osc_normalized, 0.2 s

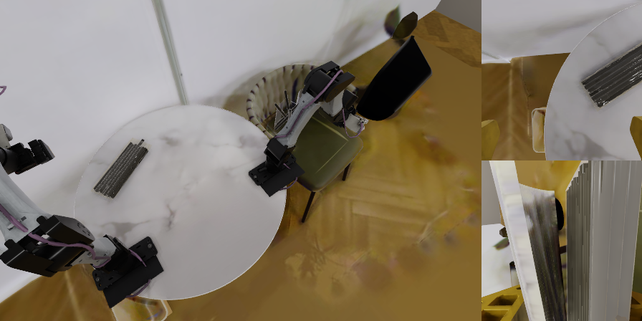R 7 -778 -20, -5 -77 -63, -11 64 -76, 36. L 274 355 300, 45 1 -89, 1 -100 -1, 94. Camera -321 77 877, 41 -30 -86, -58 -81 0

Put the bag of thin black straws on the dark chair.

[0.004, 0.010, -0.364, 0.003, 0.000, 0.009, 1.00, 0.000, 0.000, 0.000, 0.000, 0.000, 0.000, -1.00]
